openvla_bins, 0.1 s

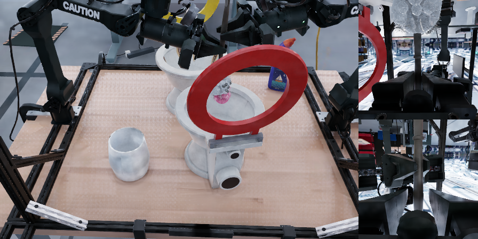R 104 -203 722, -97 22 -4, 18 66 -73, 32. L 103 -173 749, 96 28 -1, 21 -66 72, 13. Camera 741, 0 -74 -67

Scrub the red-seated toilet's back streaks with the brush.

135 127 129 128 128 128 106 128 128 128 128 128 128 0
